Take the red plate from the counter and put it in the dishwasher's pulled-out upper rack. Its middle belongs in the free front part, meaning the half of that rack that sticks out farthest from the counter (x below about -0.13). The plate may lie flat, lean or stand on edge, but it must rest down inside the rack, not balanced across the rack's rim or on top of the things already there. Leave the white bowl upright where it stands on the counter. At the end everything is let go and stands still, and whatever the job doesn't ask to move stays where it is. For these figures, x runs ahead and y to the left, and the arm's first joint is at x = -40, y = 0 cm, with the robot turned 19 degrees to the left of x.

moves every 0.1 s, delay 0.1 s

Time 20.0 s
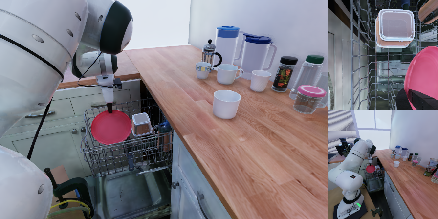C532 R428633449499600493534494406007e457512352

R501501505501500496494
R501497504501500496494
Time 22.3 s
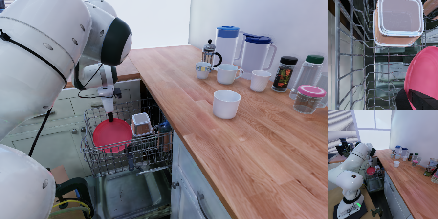C532 R428646449503600492533492406007e455520356

R496520507
R496516507
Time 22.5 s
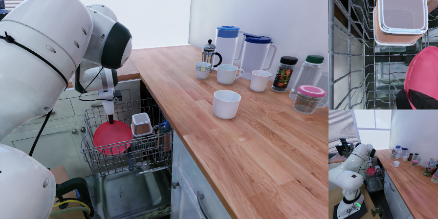C532 R428650449502600492533492406007e455522357

R496513506
R496510506
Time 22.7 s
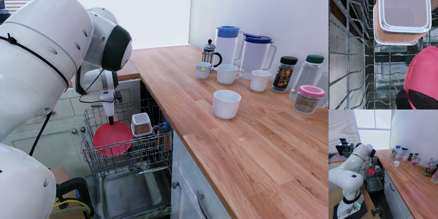C532 R428651449502600492533492406007e455523357

R497507506
R497505506
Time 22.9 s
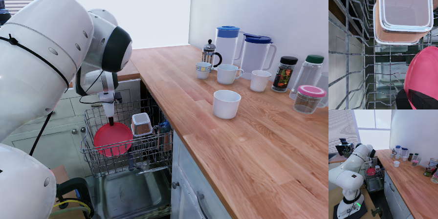C532 R427652449502600492533492406007e454524357

R497504506
R497504505
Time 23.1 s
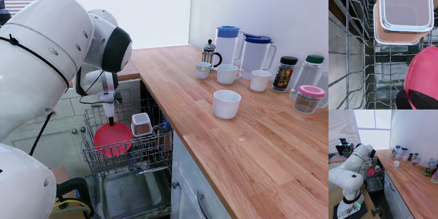C532 R427652449502600492533492406007e454524358

R497505505
R497505504
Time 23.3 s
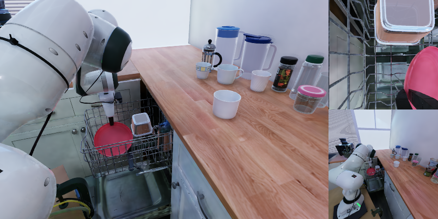C532 R427652450502600493533493406007e454524358

R498504503
R498504503
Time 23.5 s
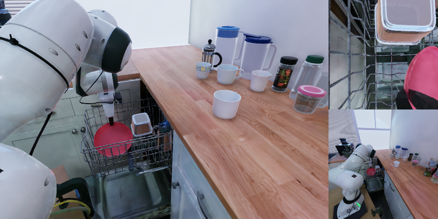C532 R427652450502600493533493406007e454524358

R498503502
R498503502
R498503502
R498503502
R499501501500500500520
R500500500500500500520
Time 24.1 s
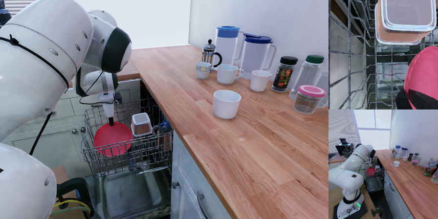C532 R427653450502600493533493406009e454524358

R500492499500500500516
R502482497
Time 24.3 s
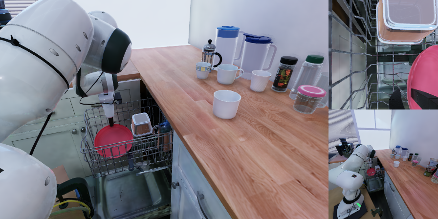C532 R426653451502600494533494406025e454525358

R504466495499500499507
R504452491498500499507
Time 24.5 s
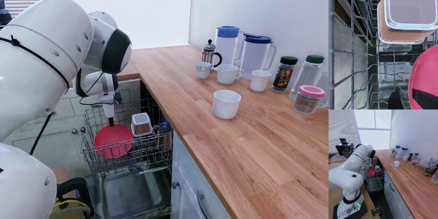C532 R426653451502600495533495406028e454525358

R505439486498500499517
R505432478496500499514
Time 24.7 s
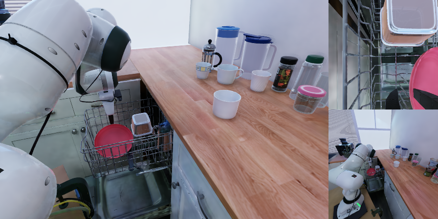C532 R427646454502600498533497406039e454521357

R505436470495500500519
R505443464494501501513
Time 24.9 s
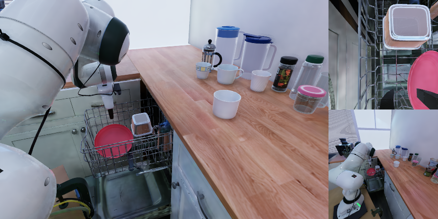C532 R427640455503600498533497406048e454518355

R505455463494500501513
R504465464494500502508
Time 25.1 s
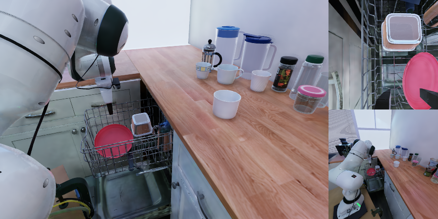C532 R428632454504600498533497405059e454513353

R503477468494500502500
R501484471494500502500
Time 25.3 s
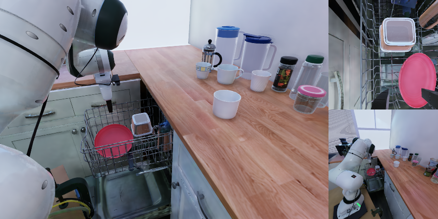C532 R429628452504600498532497405064e454509351

R500489473494499502500
R499491475494499502500
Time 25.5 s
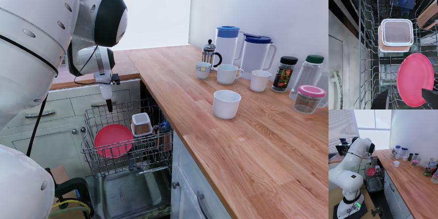C532 R429627451504600498532497405064e455508350

R499490476495499502500
R500489477495499502500
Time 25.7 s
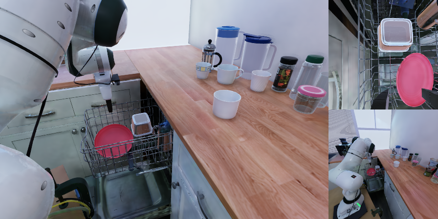C532 R429628451504600498532496405064e455508350

R501489480496499502500
R502491484497499501500
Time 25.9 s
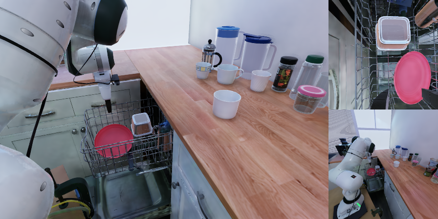C532 R428627448503600496532495405064e455507349

R501496490
R500500496
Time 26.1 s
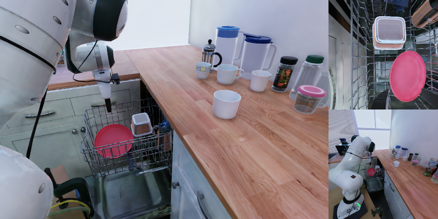C532 R429625446502600494533494406064e456504348

R498503500
R498504503
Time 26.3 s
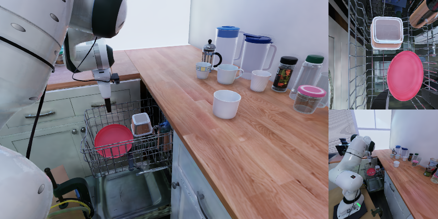C532 R429624444503600493533493406064e456503347

R498503504
R499503505
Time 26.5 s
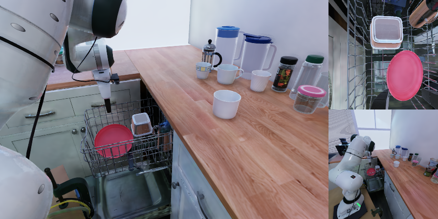C532 R429624444503600493533493406064e456503347

R499503505
R499503505
R499503505
R499503505
R499502505
R499501505
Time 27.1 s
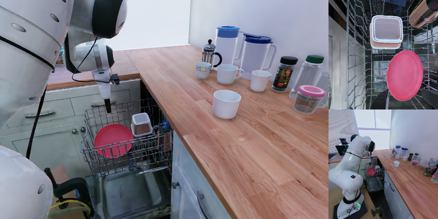C532 R429625444502600493533493406064e456504347

R499501504
R499500503
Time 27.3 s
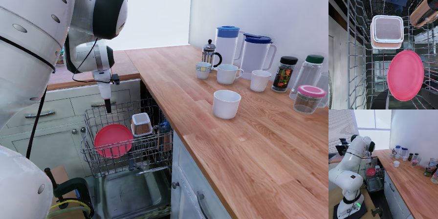C532 R429625445502600493533493406064e456504347

hold
hold
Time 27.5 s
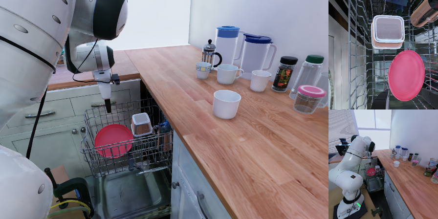C532 R429625445502600494533493406064e456504348

hold
hold
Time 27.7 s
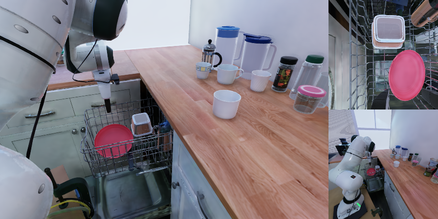C532 R428625445502600494533493406064e456504348

hold
hold
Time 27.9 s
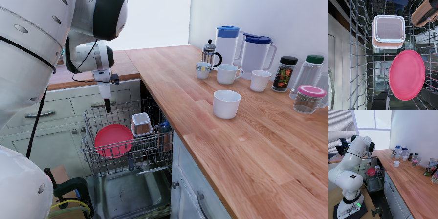C532 R428625445502600494533493406064e456504348

hold
hold
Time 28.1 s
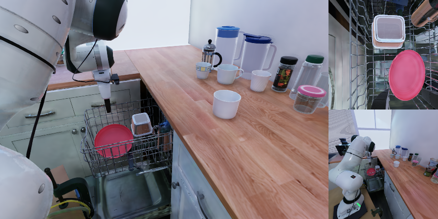C532 R428625445502600494533493406064e456504348

hold
hold
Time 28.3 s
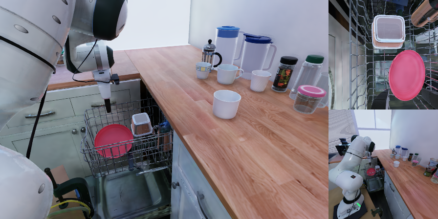C532 R428625445502600494533493406064e456504348

hold
hold
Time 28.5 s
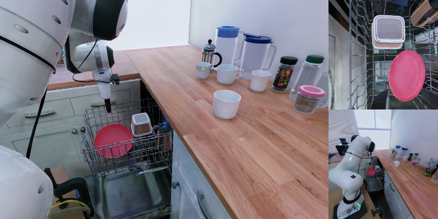C532 R429625445502600494533493406064e456504348

hold
hold
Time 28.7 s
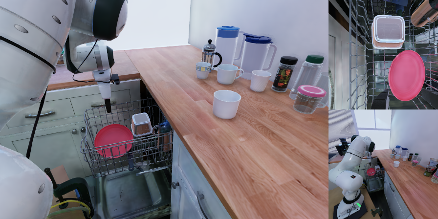C532 R429625445502600494533493406064e456504348

done
